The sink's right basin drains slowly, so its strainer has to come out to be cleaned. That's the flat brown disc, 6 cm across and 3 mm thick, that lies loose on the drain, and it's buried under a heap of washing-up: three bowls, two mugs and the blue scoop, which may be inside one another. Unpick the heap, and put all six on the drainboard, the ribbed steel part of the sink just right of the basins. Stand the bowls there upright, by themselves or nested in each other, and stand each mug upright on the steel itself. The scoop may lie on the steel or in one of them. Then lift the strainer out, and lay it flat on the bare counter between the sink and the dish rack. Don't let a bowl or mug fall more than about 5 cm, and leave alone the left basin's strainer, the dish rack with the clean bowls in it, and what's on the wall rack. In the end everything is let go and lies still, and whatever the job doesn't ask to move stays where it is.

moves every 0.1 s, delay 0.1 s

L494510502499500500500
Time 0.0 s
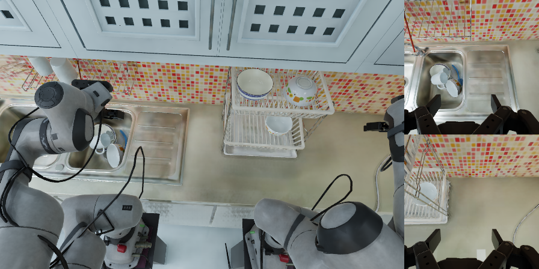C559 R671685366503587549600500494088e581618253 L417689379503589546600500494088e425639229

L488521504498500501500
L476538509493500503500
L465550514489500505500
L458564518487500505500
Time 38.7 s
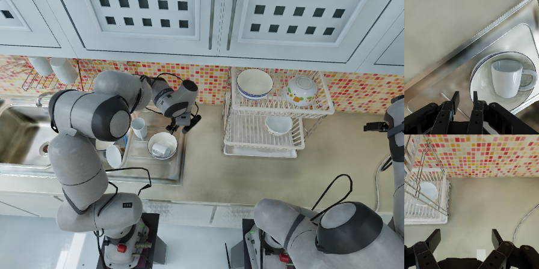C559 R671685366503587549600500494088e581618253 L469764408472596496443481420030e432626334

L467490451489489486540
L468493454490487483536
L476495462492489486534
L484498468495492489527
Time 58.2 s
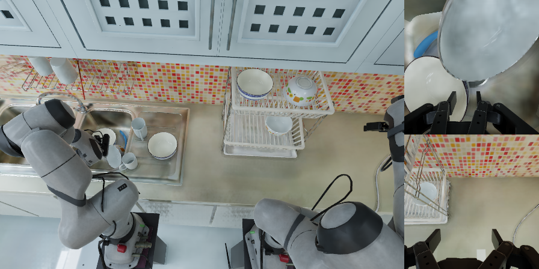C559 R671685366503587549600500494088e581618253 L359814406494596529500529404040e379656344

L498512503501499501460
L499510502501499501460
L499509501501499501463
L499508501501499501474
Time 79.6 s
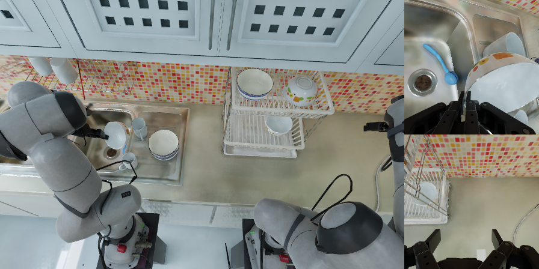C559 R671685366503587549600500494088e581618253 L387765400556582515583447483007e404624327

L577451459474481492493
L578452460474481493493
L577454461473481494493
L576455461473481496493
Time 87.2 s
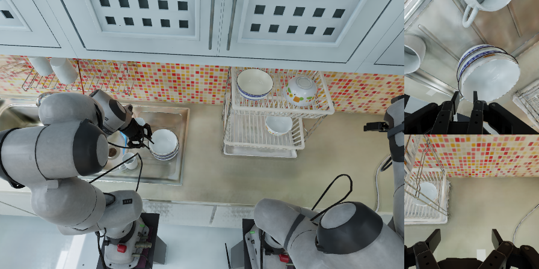C559 R671685366503587549600500494088e581618253 L442750383548587489564474572029e426613302

L437524517512510500500
L432539523513511501505
L430550528513511502505
L432557532513511501508
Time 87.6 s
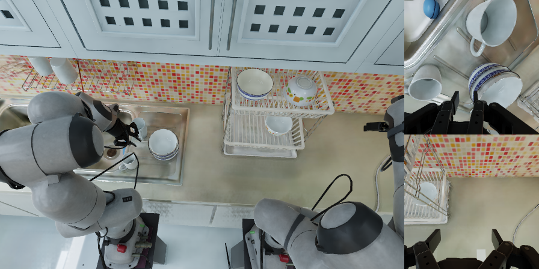C559 R671685366503587549600500494088e581618253 L426754387548588497569465563032e422614306

L434561536513510501500
L435564538512510500508
L435566539512510501500
L437569541512509501506
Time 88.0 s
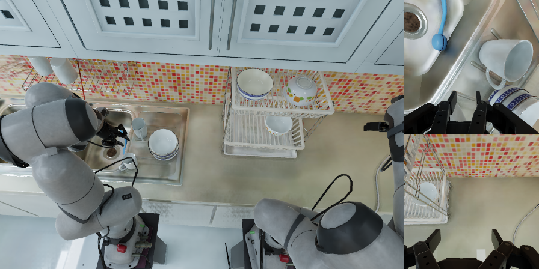C559 R671685366503587549600500494088e581618253 L408768395547588506575457550040e413620321

L440572542511509501500
L446577544510508501500
L451581546510507501500
L462580544508506501500
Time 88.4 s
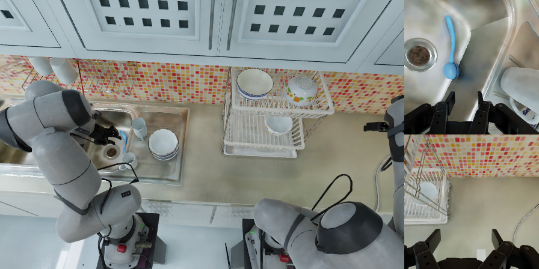C559 R671685366503587549600500494088e581618253 L389786408547587514579451537045e400635339

L471578541506505501500
L484566532504504501500
L492555525503503501500
L496539516
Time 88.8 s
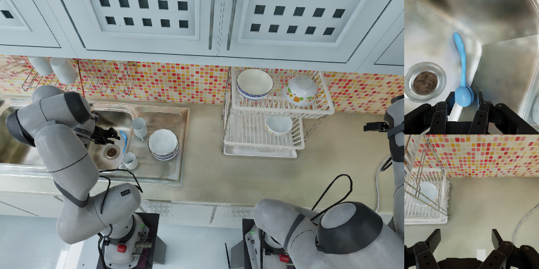C559 R671685366503587549600500494088e581618253 L384802416548586517580449531045e392648348

L496525510
L495516505
L495512502
L496511500
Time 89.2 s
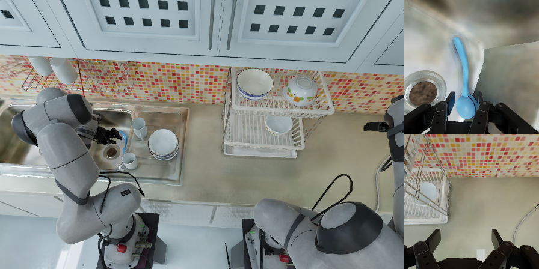C559 R671685366503587549600500494088e581618253 L384807420548586517581449530045e391654352

L497512499
L497512498
L498509499
L499506500
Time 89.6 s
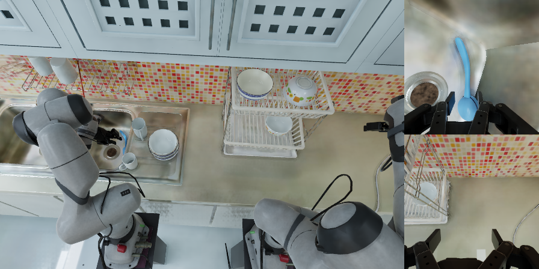C559 R671685366503587549600500494088e581618253 L384809419548586517581449530045e390655352

L499502500
hold
L500498500
L500498500
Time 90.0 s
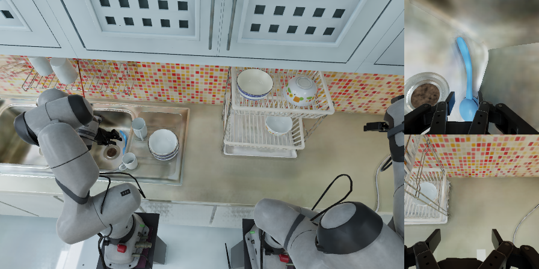C559 R671685366503587549600500494088e581618253 L383810420548586517581449530045e390657353

L500498499
L500498499
L500498499
L500498499
L500498499
L500498499
L506507501
L511516504500501499500
L516525506
L518531508
L516530509
L513528509
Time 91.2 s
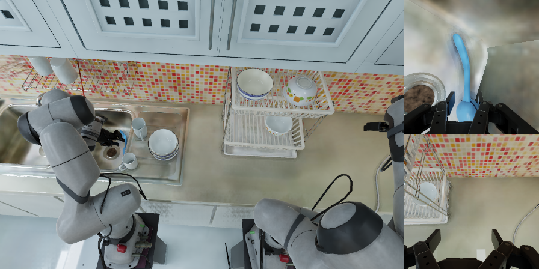C559 R671685366503587549600500494088e581618253 L388815420548586516581449529045e390660355

L509523509
L507520509
L506517508
L505514507
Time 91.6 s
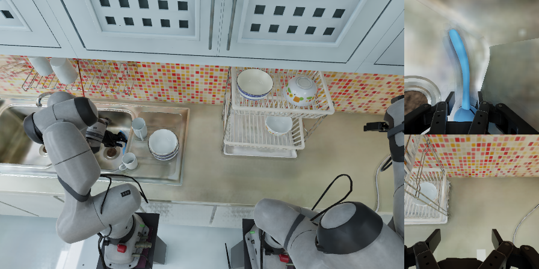C559 R671685366503587549600500494088e581618253 L390820421548586516581449529045e391664357

L505514507
L506514507
L506513506
L505512506
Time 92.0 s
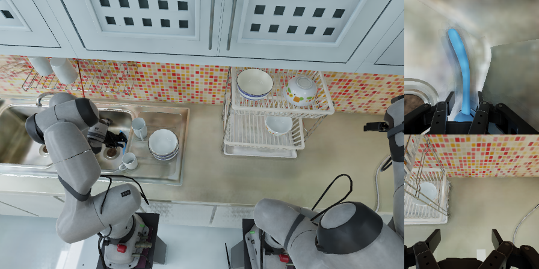C559 R671685366503587549600500494088e581618253 L391822422548586516581449529045e391666358

L505511506
L504509505501501500460
L503507505501500500460
L502507504500500500460
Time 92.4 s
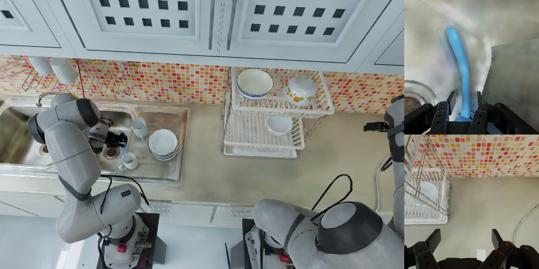C559 R671685366503587549600500494088e581618253 L392824422549586516581449529031e391667358

L502506504500500500469
L502506504500500500479
L502506503500500500485
L502506503500500500485
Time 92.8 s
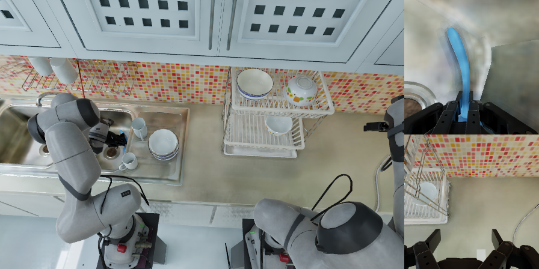C559 R671685366503587549600500494088e581618253 L392824423549586517581449529015e391667358

L502506502500500500485
L502506501
L502506501
L502506501
L502506501
L502506501
L502506501
L502506501
L502506501
L502506501
L502506501
L502506501
L502506501
L502506501
L502506501
L502506501
L502506501
L502506501
L500499500
L497491500
L494483498501499500490
L491475496501498499490
L488463492502496498490
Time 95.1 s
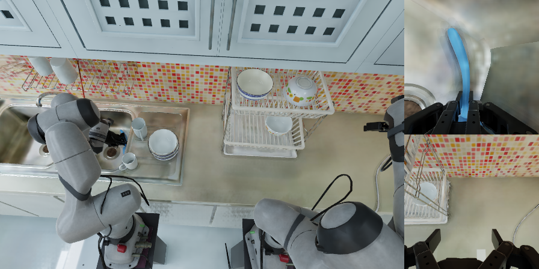C559 R671685366503587549600500494088e581618253 L391823424548586517581449528015e390666358

L486453488502495497490
L485439480503492495490
L487429474504491493490
L490417468505489491490
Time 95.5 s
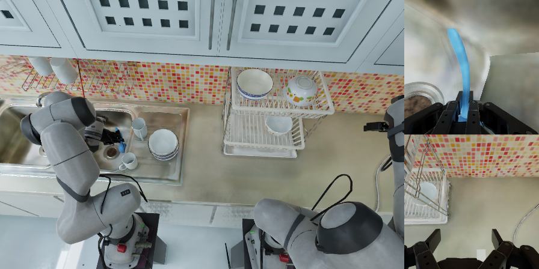C559 R671685366503587549600500494088e581618253 L384813424547585524578447533015e389659353

L494408464506487489490
L504403463506484489490
L514400462506483489490
L532403465504483490490
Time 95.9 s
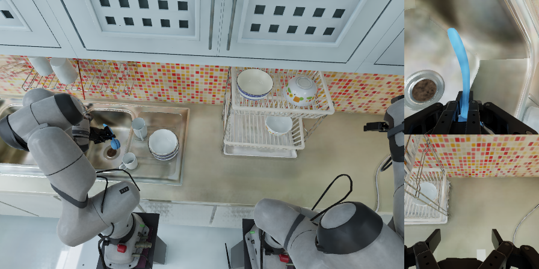C559 R671685366503587549600500494088e581618253 L379794419549580535569440541015e389645343

L546407468502482491490
L561415473500482493490
L570422477498482494490
L575431479496482496490
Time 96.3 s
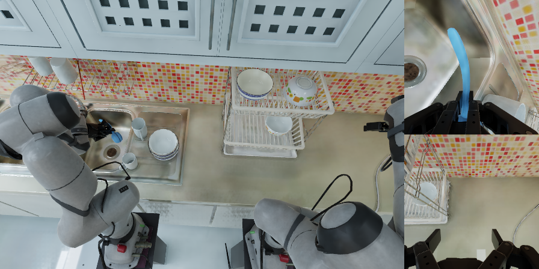C559 R671685366503587549600500494088e581618253 L392769416548573548553432550015e402626327

L576438481494483498490
L576444483494483500490
L574447485494483501490
L573451487495482501490
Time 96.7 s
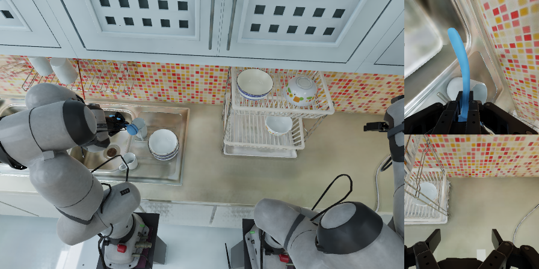C559 R671685366503587549600500494088e581618253 L413755416542575551544434560015e417617316

L571454490495482501490
L569459494494481501490
L567464499494480502490
L560477508493479503490
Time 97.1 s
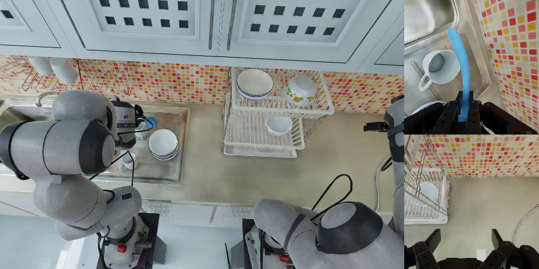C559 R671685366503587549600500494088e581618253 L440742417531579553533439572015e431614304

L547489514493481504490
L531495516495485503490
L511506520495488504490
L500514520495490504490
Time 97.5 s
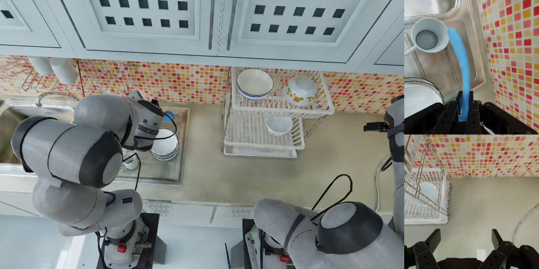C559 R671685366503587549600500494088e581618253 L454738420520583552524444580015e435614305

L500517518496491503490
L502518515496492501490
L502517511496494501490
L499515507497494501490
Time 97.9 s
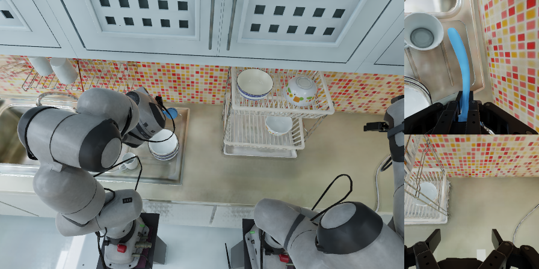C559 R671685366503587549600500494088e581618253 L456743427515585550520448583015e433616313

L498512504497495503490
L499509502498494505490e514502503
L499519509496493506490e530508514
L499518511496493506490e531509513
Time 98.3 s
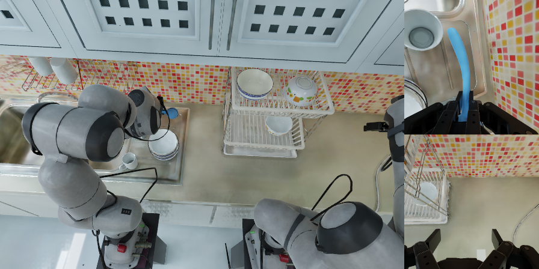C559 R671685366503587549600500494088e581618253 L456747429511587548518451585015e435618318

L498531523494491508490e545519528
L494544531492491510490e551529540
L491554537492491511490
L488557535493492510490
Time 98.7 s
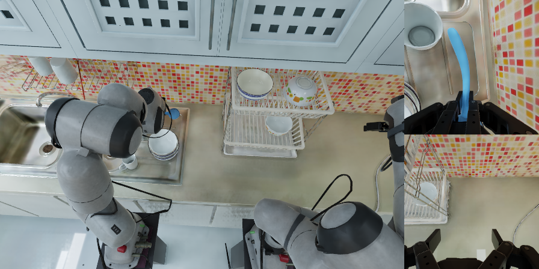C559 R671685366503587549600500494088e581618253 L457756434502590544515456589015e445623325

L485557530493493509490
L486548522494494506490
L488539516496495503490
L491523509497496501490
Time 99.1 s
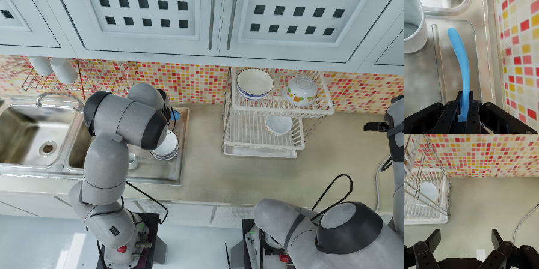C559 R671685366503587549600500494088e581618253 L455770441494591541515460591015e455633335

L493511504498497499490
L495501501498497499490
L497497499499497498490
L497497498498497498490
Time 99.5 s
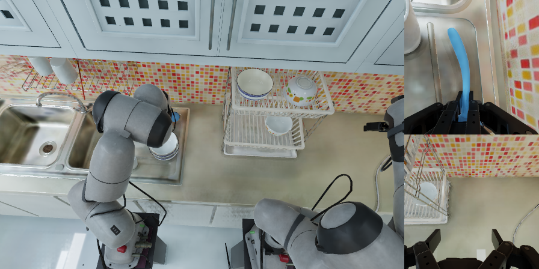C559 R671685366503587549600500494088e581618253 L454775444492591540515461591015e457637340

L496497497498497498490
L496498496498498499490
L498498496
L500497496
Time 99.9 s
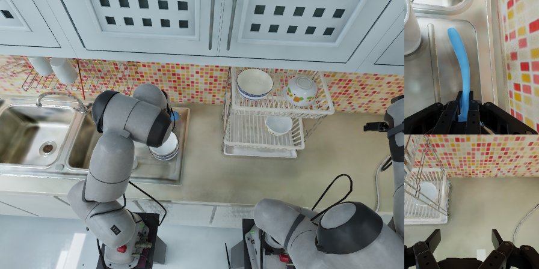C559 R671685366503587549600500494088e581618253 L453775444491591540513462591015e457637340

L501497497
L501497497
L501498498
L500499498
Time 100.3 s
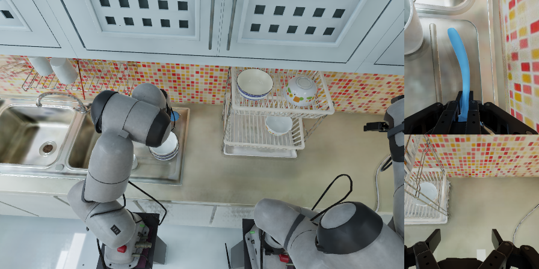C559 R671685366503587549600500494088e581618253 L453775444492592539512463592015e456636339

L499500498
L499501498
L499501498
L499501498
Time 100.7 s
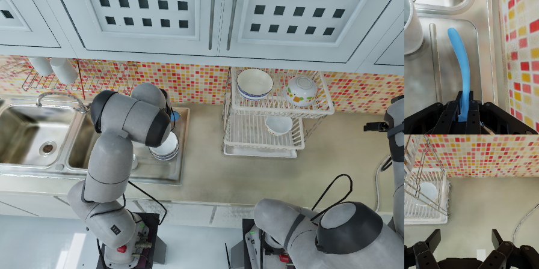C559 R671685366503587549600500494088e581618253 L453774443492592538512463592015e456636339

hold
hold
hold
hold
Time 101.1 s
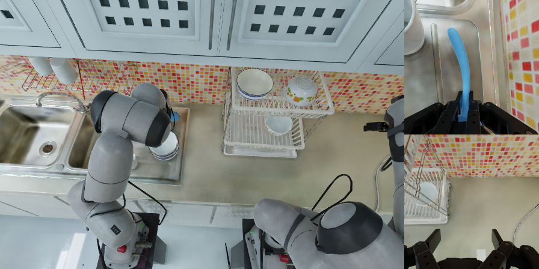C559 R671685366503587549600500494088e581618253 L453775443492592538513463592015e456636339

hold
L500505501
L499510501
L500514501
L499515502
L499514504
L499515506
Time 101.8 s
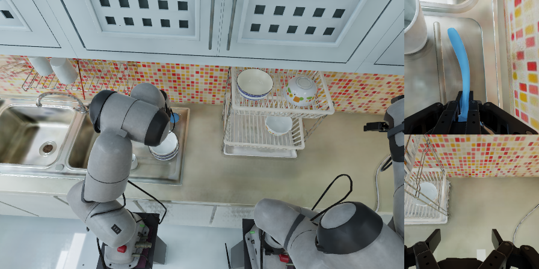C559 R671685366503587549600500494088e581618253 L453777441493593537512464593015e456637340

L500516506
L500516507
L500515508
L500513509
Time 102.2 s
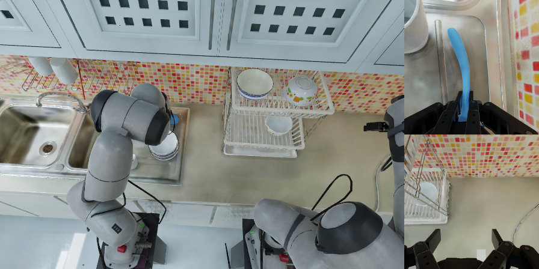C559 R671685366503587549600500494088e581618253 L453779441493593536512465593015e456637341

L500510509503500501524
L500508510503500500524
L500508510503500500523
L500508509502500500514
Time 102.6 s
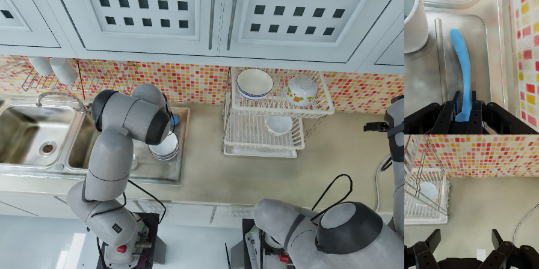C559 R671685366503587549600500494088e581618253 L453780441493593537512464593029e456638342

L499507509502500501505
L500507508
L500506507
L500504504
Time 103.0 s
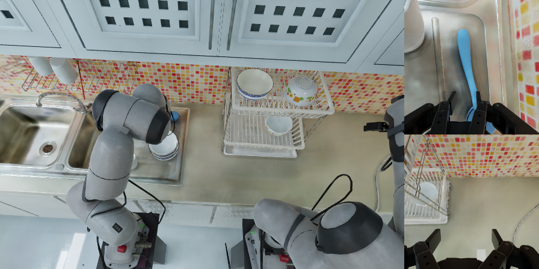C559 R671685366503587549600500494088e581618253 L453782442492592538512463592039e456640343

L501502502
hold
hold
L500500498
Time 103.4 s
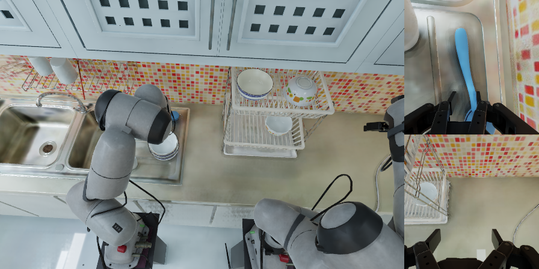C559 R671685366503587549600500494088e581618253 L453782444492592539513462592039e456641344

L500499498
L500499498
L500499498
L500499498
L499500498
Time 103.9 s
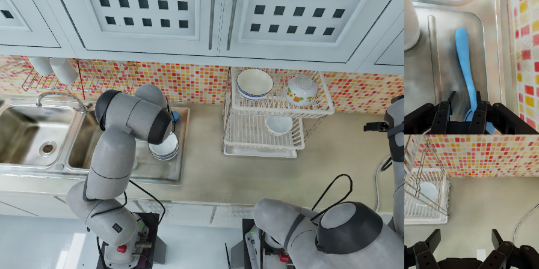C559 R671685366503587549600500494088e581618253 L453782443492592539512462592039e457641344

L499500498
L499500498
L499500498
L499500498
L499500498
L498500498
L498500498
L498500499
L499500499
hold
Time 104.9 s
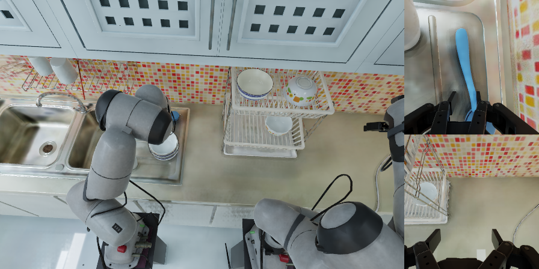C559 R671685366503587549600500494088e581618253 L453782443492592539512462592039e457641344

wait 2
L501488495
L502477490
L500462483500500502500
L499449476501500503500
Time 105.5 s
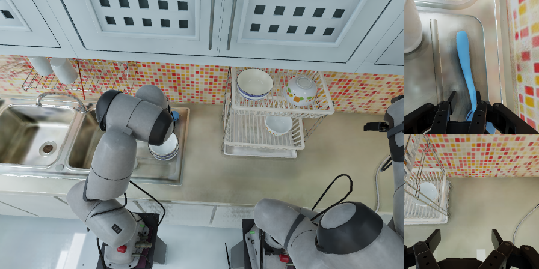C559 R671685366503587549600500494088e581618253 L452780443491592539513463592039e458639341

L494440469501500505500
L490437463501500506500
L483439459501500508500
L486455465500500506500
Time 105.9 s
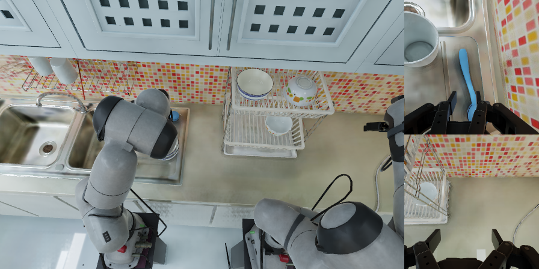C559 R671685366503587549600500494088e581618253 L448763437483590541517462591039e462631327

L484460465500500506500
L487471472500500505500
L475467468500500508500
L464464463500501510500
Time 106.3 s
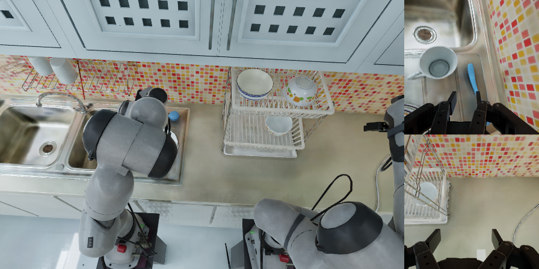C559 R671685366503587549600500494088e581618253 L442751428475588541520464591039e463624311

L448477461498501510507
L436493462497501509507
L430518469495501507511
L428533476494502504506
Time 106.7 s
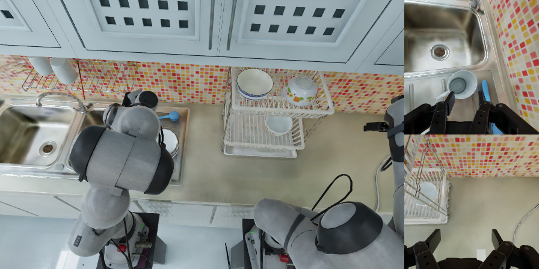C559 R671685366503587549600500494088e581618253 L423747413466587535522471593047e461622304

L433544486495503501510
L439551492495504498505
L446557498495504495509
L449562502494504493505e440516578
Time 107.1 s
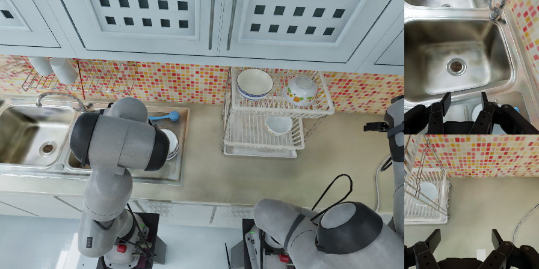C559 R671685366503587549600500494088e581618253 L401761406463589527522481596058e455623317

L455561509494504492508e433520574
L465552514496504491500e436519562
L465555517495503490500e429525559
L471547518497503492500e439523548
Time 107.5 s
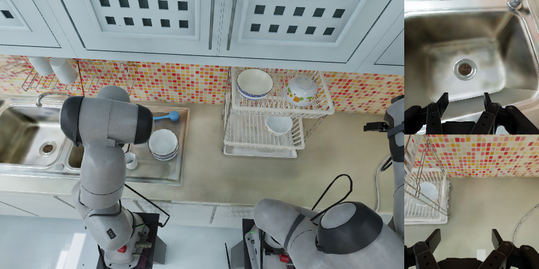C559 R671685366503587549600500494088e581618253 L390776404469593519521487597066e442627333

L473552520496503491500e433529546
L480543521497503492500
L480553523495503489500
L479563525493503486500
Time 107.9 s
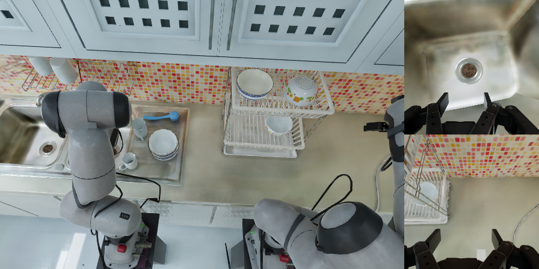C559 R671685366503587549600500494088e581618253 L383788405476596514521491597066e426633343

L476574527491503483500
L470576527491503483500
L467576526493502484500e422569522
L472561523496502488500e443559516
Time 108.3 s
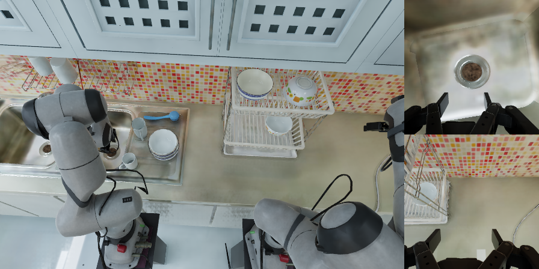C559 R671685366503587549600500494088e581618253 L375806406491600502522500598066e405644350

L479547520499501492500
L491528519501501495500
L498513518501500497500
L501504516
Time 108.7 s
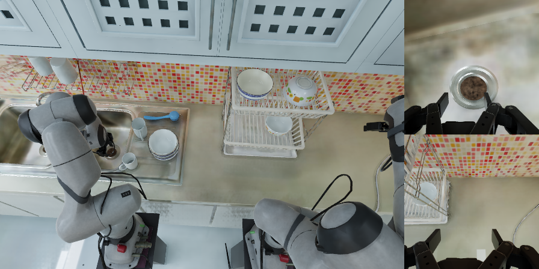C559 R671685366503587549600500494088e581618253 L368820408499600498523502597066e392657354

L501500515
L501499513
L500500511
L500501508
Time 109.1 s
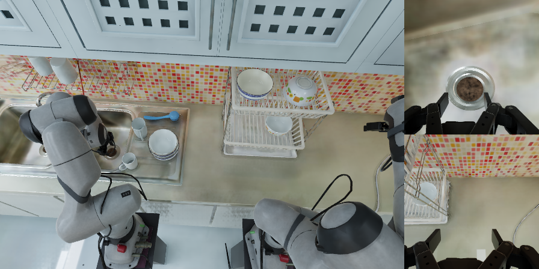C559 R671685366503587549600500494088e581618253 L369820410499600498523502597066e392658355

L500502505
L499502502
hold
hold
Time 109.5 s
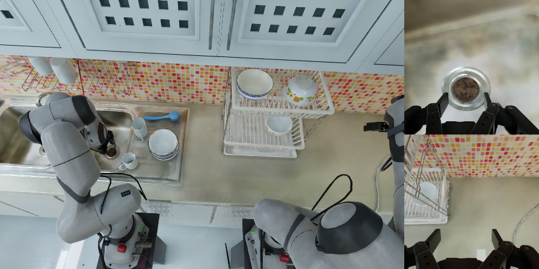C559 R671685366503587549600500494088e581618253 L369820412500600499522501597066e391659355

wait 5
L500506498
L501512498
L501516497
L500517498
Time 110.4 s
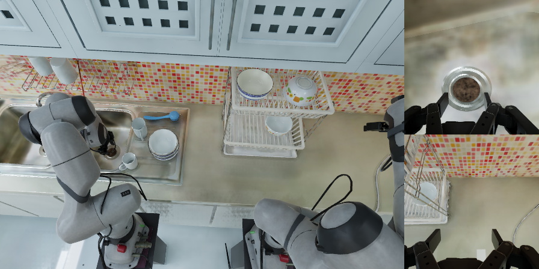C559 R671685366503587549600500494088e581618253 L369822411501600499522501597066e391660355

L498514500
L497512502
L496511503
L496511503503500501500
